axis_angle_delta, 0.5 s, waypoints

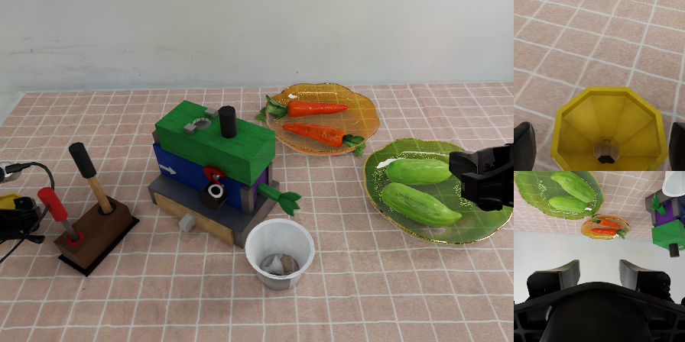R 276 -204 272, 84 13 -53, -16 99 0, 51. L 392 443 60, 80 27 -54, 32 -95 1, 75. Camera 13 19 529, 70 1 -71, -1 -100 -3

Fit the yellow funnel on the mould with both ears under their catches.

right position: 0.0 0.0 0.0; gripper: 5.2
left position: 0.4 0.1 0.4; rotation: 0.38 -0.88 -0.30 0.8; gripper: 7.6
